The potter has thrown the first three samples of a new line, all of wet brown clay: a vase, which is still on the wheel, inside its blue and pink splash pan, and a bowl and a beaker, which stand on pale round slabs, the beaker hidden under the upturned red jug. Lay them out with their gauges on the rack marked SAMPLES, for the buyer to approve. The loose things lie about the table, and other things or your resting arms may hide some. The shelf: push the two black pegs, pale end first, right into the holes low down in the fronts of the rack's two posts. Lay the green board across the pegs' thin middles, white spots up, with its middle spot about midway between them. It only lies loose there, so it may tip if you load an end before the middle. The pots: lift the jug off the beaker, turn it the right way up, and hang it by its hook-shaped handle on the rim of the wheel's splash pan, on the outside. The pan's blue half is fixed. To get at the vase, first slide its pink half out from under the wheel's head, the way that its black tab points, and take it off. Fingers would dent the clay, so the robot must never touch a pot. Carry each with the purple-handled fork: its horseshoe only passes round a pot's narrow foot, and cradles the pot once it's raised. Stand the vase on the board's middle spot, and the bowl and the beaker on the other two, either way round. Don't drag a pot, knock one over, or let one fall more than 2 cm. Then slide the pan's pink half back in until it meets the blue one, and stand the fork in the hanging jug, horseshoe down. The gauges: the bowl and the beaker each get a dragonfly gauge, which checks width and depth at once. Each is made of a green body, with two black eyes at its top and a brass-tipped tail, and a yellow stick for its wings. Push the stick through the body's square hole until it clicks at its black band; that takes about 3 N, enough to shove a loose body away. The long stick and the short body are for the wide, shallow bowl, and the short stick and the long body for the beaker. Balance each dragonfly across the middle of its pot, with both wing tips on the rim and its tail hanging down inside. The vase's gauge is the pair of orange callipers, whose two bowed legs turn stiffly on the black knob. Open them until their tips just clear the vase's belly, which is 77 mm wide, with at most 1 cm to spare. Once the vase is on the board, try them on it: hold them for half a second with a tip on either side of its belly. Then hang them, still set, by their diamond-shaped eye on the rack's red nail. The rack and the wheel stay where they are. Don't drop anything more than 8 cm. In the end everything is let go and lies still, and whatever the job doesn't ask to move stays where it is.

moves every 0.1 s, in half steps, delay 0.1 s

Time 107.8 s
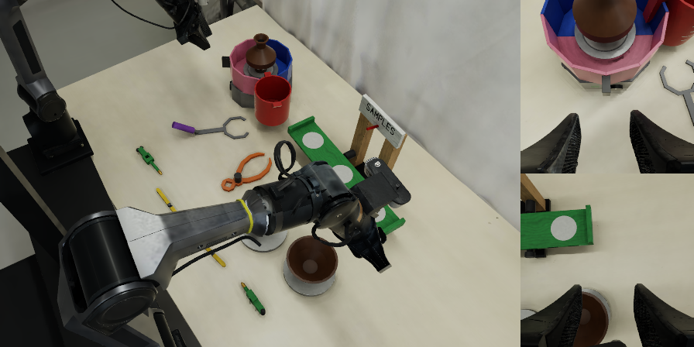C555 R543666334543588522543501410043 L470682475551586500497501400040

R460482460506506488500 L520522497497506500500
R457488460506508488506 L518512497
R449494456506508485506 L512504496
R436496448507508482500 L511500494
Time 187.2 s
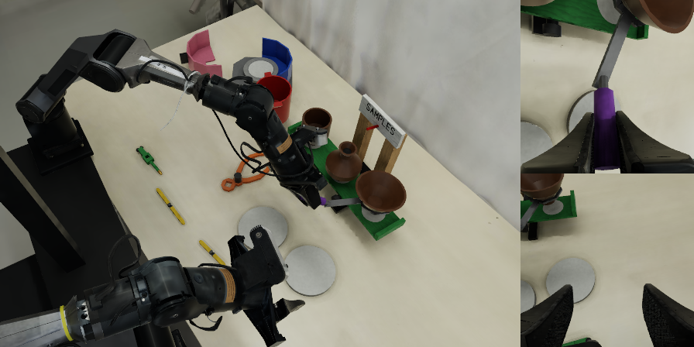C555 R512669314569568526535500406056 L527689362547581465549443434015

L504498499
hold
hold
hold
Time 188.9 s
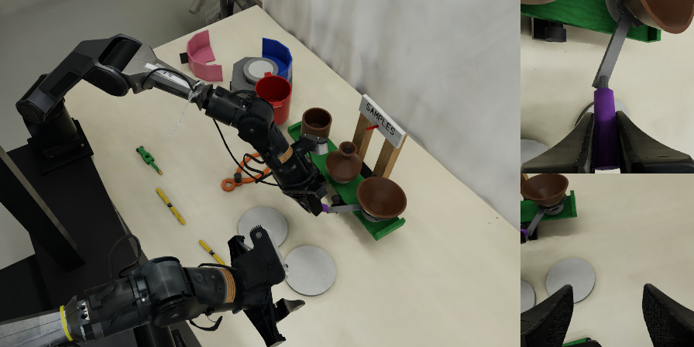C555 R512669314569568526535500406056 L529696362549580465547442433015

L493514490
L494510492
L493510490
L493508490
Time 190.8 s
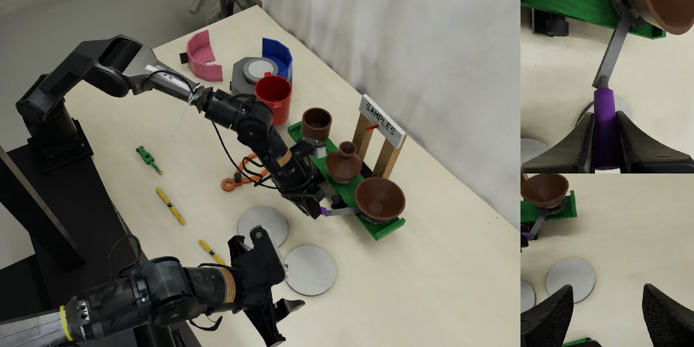C555 R512669314569568526535500406056 L528698362549580465547442434015

L497504500
L497504500
L497504500
L497504500
L497504500
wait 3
L493504500500500503490
L488504501
L484504499498500504490
L485494496
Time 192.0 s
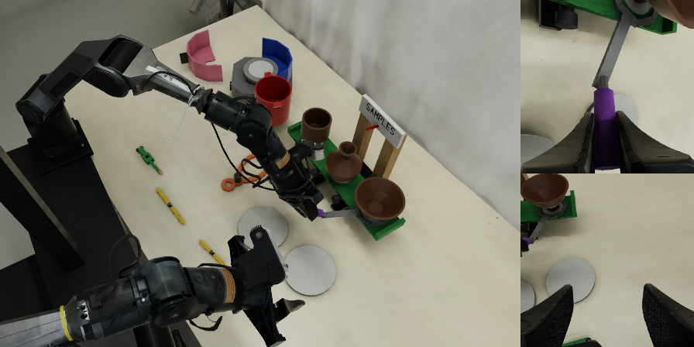C555 R512669314569568526535500406056 L527700362547581465549443434015

L479492496
L475494497
L471494495
L468494494
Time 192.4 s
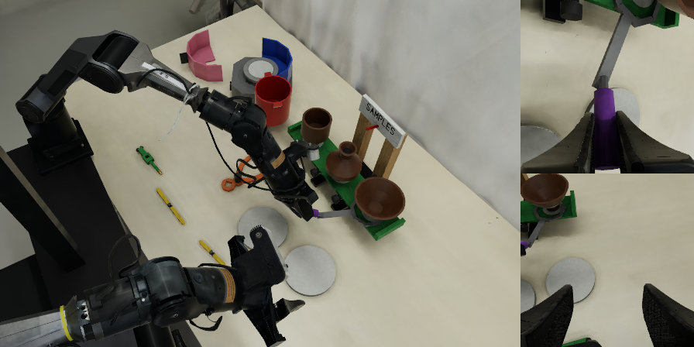C555 R512669314569568526535500406056 L524700362547581464549442434015

L465494494
L464494495
L450486493
L438478492
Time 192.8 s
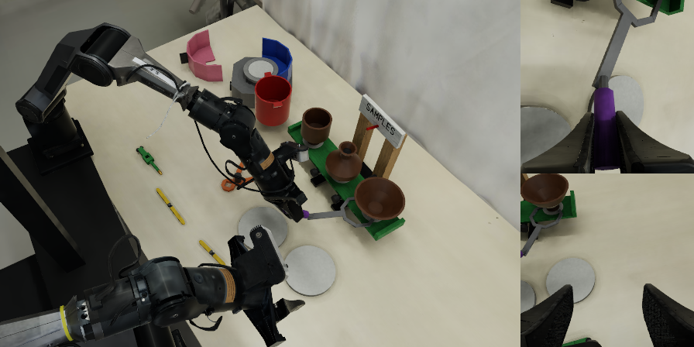C555 R512669314569568526535500406056 L519700361547581464549443434015

L427468493
L425458497502502499490
L452462499
L461462522511508494490
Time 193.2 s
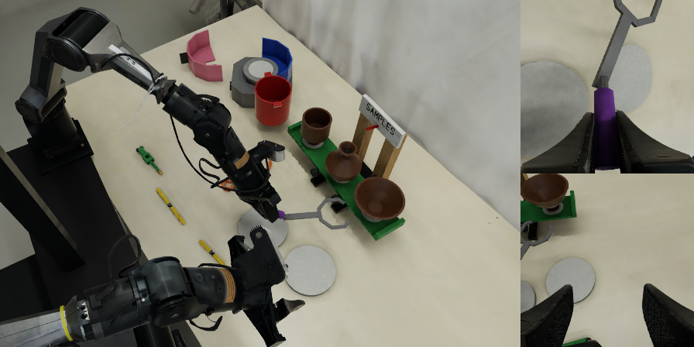C555 R512669314569568526535500406056 L506697360545582464549444433015

L458462544520516493490
L459466551521518494490
L462466556525526493490
L469466561531530494490
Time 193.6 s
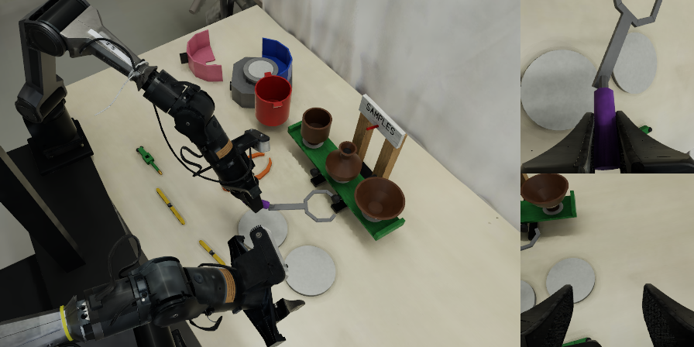C555 R512669314569568526535500406056 L498693364543584467543449425015

L478462564534536492490
L486458564536538491490
L493458560537538492490
L495460559537538492490
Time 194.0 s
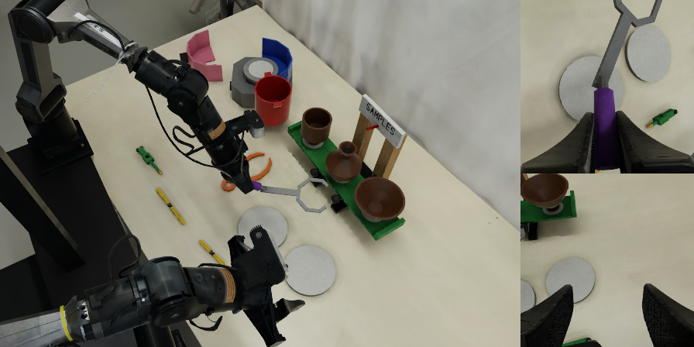C555 R512669314569568526535500406056 L494688372540588473525462411015

L502458556537538492490
L508454557536536491490
L512452556536536491490
L513452558536536491490
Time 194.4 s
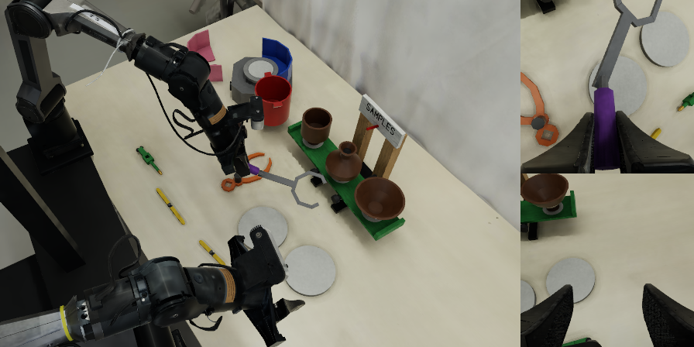C555 R512669314569568526535500406056 L494684380537591482504479402015

L515456556537536492490
L518460557535536493490
L519460558536536495490
L520460560536534495490
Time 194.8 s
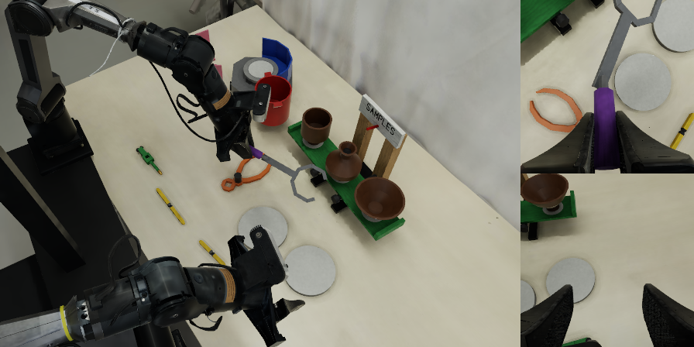C555 R512669314569568526535500406056 L496679387537593490482497402015

L520462560538534497490
L519466561538534497490
L519466561539534495490
L519464561539534495490
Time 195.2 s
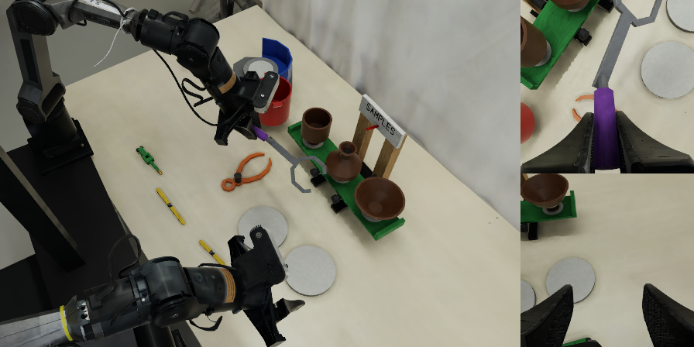C555 R512669314569568526535500406056 L499673395538592500462516409015

L520462563539532498490
L520462563539532498490
L518462564540530500490
L517462562540530500490
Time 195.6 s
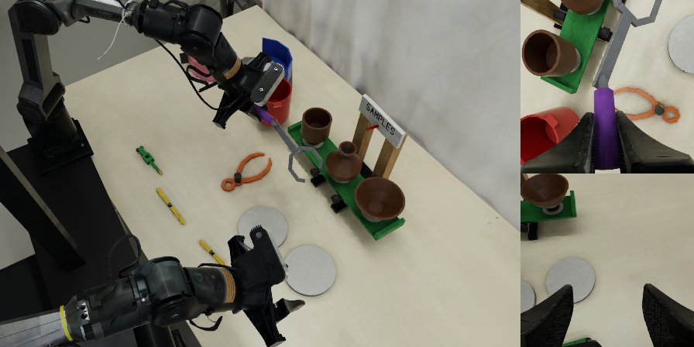C555 R512669314569568526535500406056 L501668403541591510445533424015

L517460562540530500490
L517460562540530500490
L516460564541530501490
L514460562542528503490
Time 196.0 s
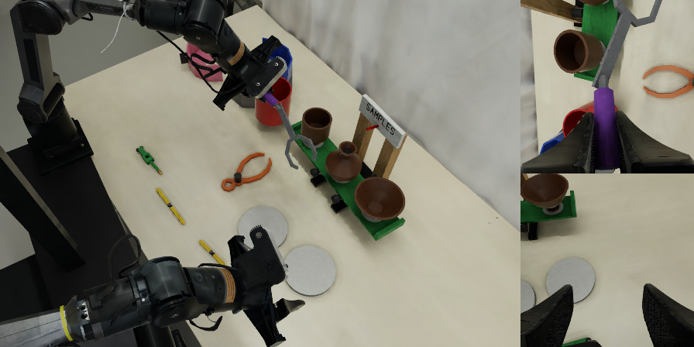C555 R512669314569568526535500406056 L504663411544588520432547444015

L514460562542528503490
L513460560541526504490
L512458562541526504490
L509456561542526506490
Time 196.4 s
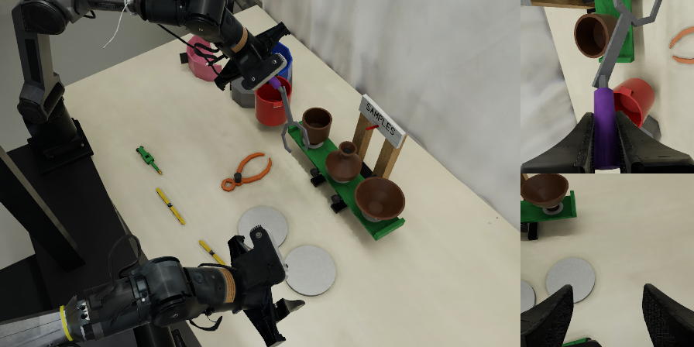C555 R512669314569568526535500406056 L507657418547583530423555469015

L509454561544526505490
L508450560544526505490
L511448557542524503490
L511442554542526503490
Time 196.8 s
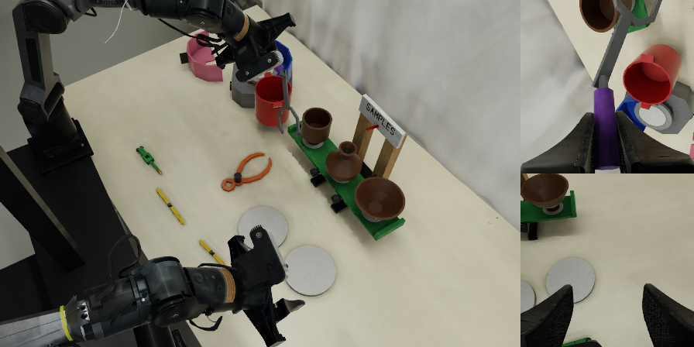C555 R512669314569568526535500406056 L508652426550577539417556496015

L510442553542524503490
L509446551542524506490
L509446551542524506490
L509448551543524507490
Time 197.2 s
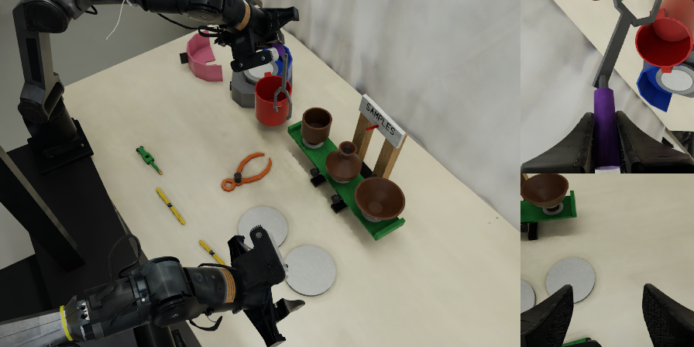C555 R512669314569568526535500406056 L510647432553571546416550521015

L509462548544522512490
L508472547544522515490
L510482540542524516490
L511490534540526517490
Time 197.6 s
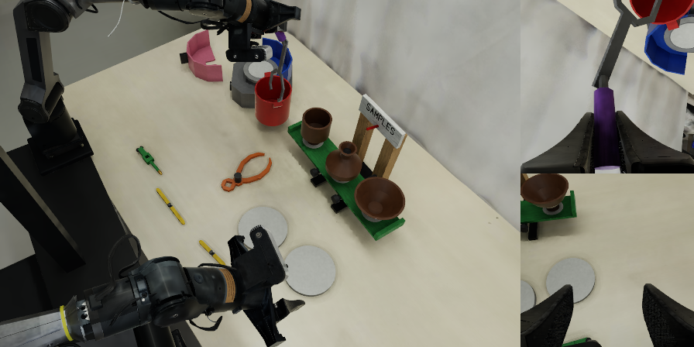C555 R512669314569568526535500406056 L511642438556564553417536544015

L508504527530518513490
L504510519518508507490
L502512516510502503490
L501510514507500500490
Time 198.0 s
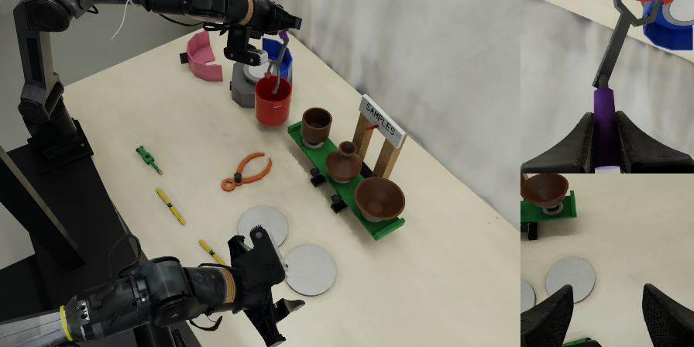C555 R512669314569568526535500406056 L513644440557561555421523557015

L501512514
L499508516
L498500514
L498494514
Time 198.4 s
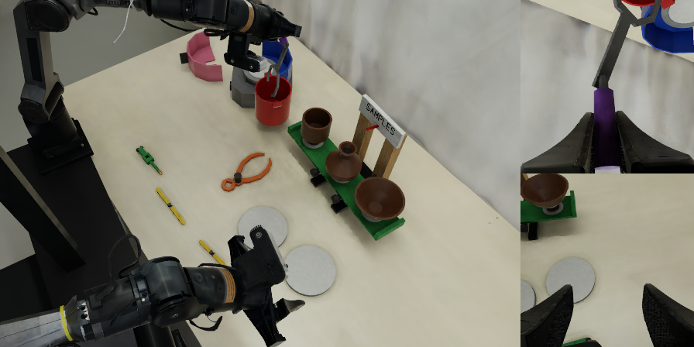C555 R512669314569568526535500406056 L513647440557561555421522558015

L498490514
L498488514
L498488514
L498488514
L498488514
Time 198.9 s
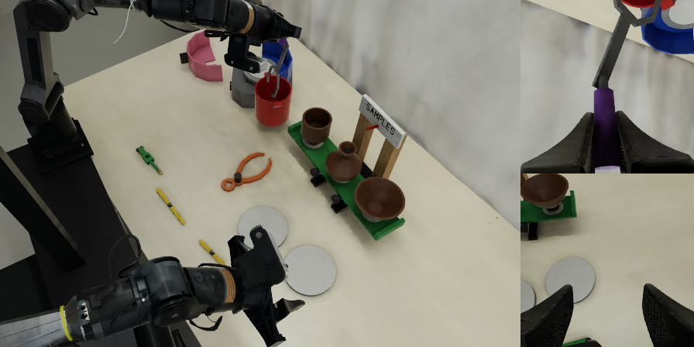C555 R512669314569568526535500406056 L513648440557561555421522558015

L497490512
L497492510
L498494504
L498494501
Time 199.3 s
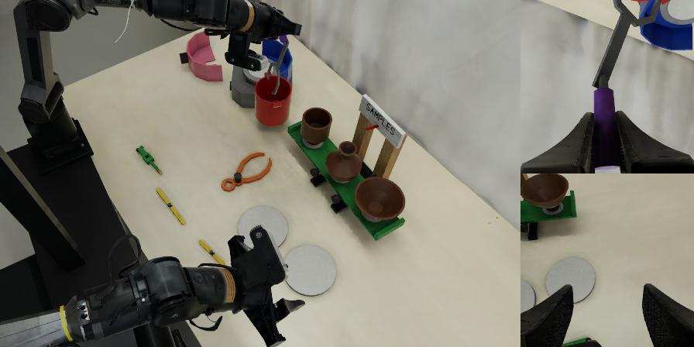C555 R512669314569568526535500406056 L513647442557560556421522557015

L498494501
L498494501
L498494501
L498494501
L498494501
L498496501
L498496501
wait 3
L498508501500502500490
L498520501
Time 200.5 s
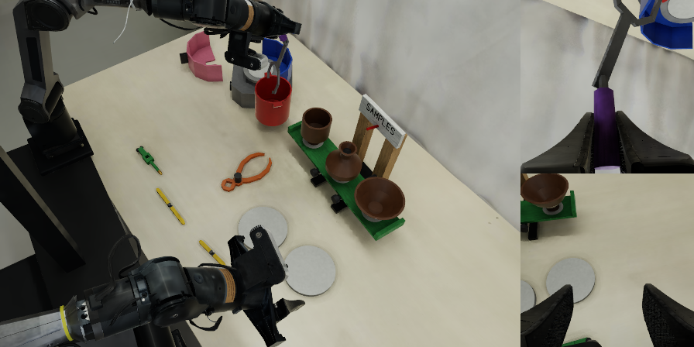C555 R512669314569568526535500406056 L513646442557559556421522557015

L500530503
L501534502500504500490
L504548502
L506560501500502503490
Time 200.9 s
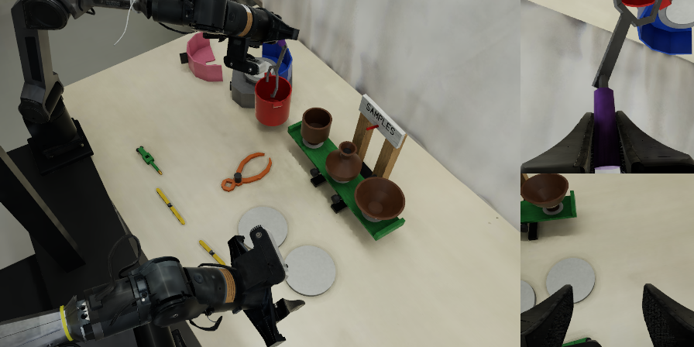C555 R512669314569568526535500406056 L512651442558559556422522558015

L506564501
L504562502
L504552502
L504550502500500500490
